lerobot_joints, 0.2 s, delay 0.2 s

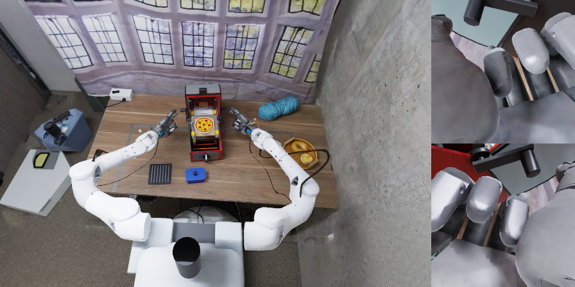R joints -6 -52 -64 -84 116 -11 -13, 735 -128 227, 52 82 23, -34 -5 94, 43, tips -48 -138 237, -46 -192 238, -15 -137 142, 7 -135 145, 23 -142 130. L joints -14 65 99 -101 -131 -14 20, 706 186 217, 68 -70 21, 32 3 -95, 50, tips -42 134 233, -40 195 234, -12 139 145, 10 140 147, 28 145 133. Camera -161 -49 1350, 52 0 -86, 4 -100 2
{"right_j1.pos": -6.1, "right_j2.pos": -52.1, "right_j3.pos": -63.6, "right_j4.pos": -83.9, "right_j5.pos": 115.6, "right_j6.pos": -11.2, "right_j7.pos": -13.3, "right_grip.pos": 45, "right_thumb_x.pos": -48.1, "right_thumb_y.pos": -138.2, "right_thumb_z.pos": 237.1, "right_index_x.pos": -45.5, "right_index_y.pos": -191.9, "right_index_z.pos": 238.0, "right_middle_x.pos": -14.6, "right_middle_y.pos": -136.7, "right_middle_z.pos": 142.3, "right_ring_x.pos": 7.4, "right_ring_y.pos": -135.4, "right_ring_z.pos": 145.0, "right_little_x.pos": 23.1, "right_little_y.pos": -141.6, "right_little_z.pos": 129.7, "left_j1.pos": -13.5, "left_j2.pos": 64.5, "left_j3.pos": 99.2, "left_j4.pos": -101.3, "left_j5.pos": -130.5, "left_j6.pos": -13.8, "left_j7.pos": 19.7, "left_grip.pos": 52, "left_thumb_x.pos": -41.8, "left_thumb_y.pos": 134.3, "left_thumb_z.pos": 232.7, "left_index_x.pos": -40.1, "left_index_y.pos": 194.9, "left_index_z.pos": 233.6, "left_middle_x.pos": -12.2, "left_middle_y.pos": 139.1, "left_middle_z.pos": 144.7, "left_ring_x.pos": 10.2, "left_ring_y.pos": 140.3, "left_ring_z.pos": 146.7, "left_little_x.pos": 28.3, "left_little_y.pos": 144.8, "left_little_z.pos": 133.3}

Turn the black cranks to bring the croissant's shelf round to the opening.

{"right_j1.pos": -5.3, "right_j2.pos": -46.0, "right_j3.pos": -64.6, "right_j4.pos": -78.2, "right_j5.pos": 113.5, "right_j6.pos": -8.0, "right_j7.pos": -12.7, "right_grip.pos": 53, "right_thumb_x.pos": -48.6, "right_thumb_y.pos": -137.2, "right_thumb_z.pos": 237.3, "right_index_x.pos": -46.3, "right_index_y.pos": -194.3, "right_index_z.pos": 238.3, "right_middle_x.pos": -14.6, "right_middle_y.pos": -136.7, "right_middle_z.pos": 142.3, "right_ring_x.pos": 7.4, "right_ring_y.pos": -135.4, "right_ring_z.pos": 145.0, "right_little_x.pos": 23.1, "right_little_y.pos": -141.6, "right_little_z.pos": 129.7, "left_j1.pos": -9.7, "left_j2.pos": 59.9, "left_j3.pos": 95.7, "left_j4.pos": -99.6, "left_j5.pos": -128.8, "left_j6.pos": -20.6, "left_j7.pos": 22.6, "left_grip.pos": 56, "left_thumb_x.pos": -41.7, "left_thumb_y.pos": 134.5, "left_thumb_z.pos": 232.7, "left_index_x.pos": -40.0, "left_index_y.pos": 194.6, "left_index_z.pos": 233.5, "left_middle_x.pos": -12.3, "left_middle_y.pos": 139.2, "left_middle_z.pos": 144.7, "left_ring_x.pos": 10.2, "left_ring_y.pos": 140.3, "left_ring_z.pos": 146.7, "left_little_x.pos": 28.3, "left_little_y.pos": 144.8, "left_little_z.pos": 133.3}
